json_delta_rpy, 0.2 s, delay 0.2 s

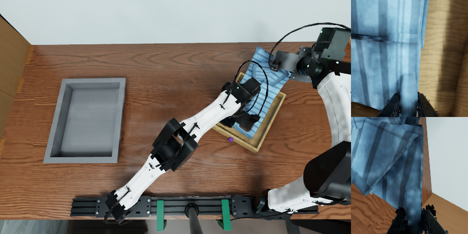R 479 -377 221, 64 -23 -73, 72 -15 68, 11. L 334 -160 42, 4 -13 -99, -84 53 -11, 12. Camera 64 35 799, 35 3 -94, 1 -100 -3

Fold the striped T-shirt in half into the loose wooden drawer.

{"right": {"grip": 0.00}, "left": {"position": {"x": 0.2, "y": 0.2, "z": 0.0}, "grip": 0.30}}
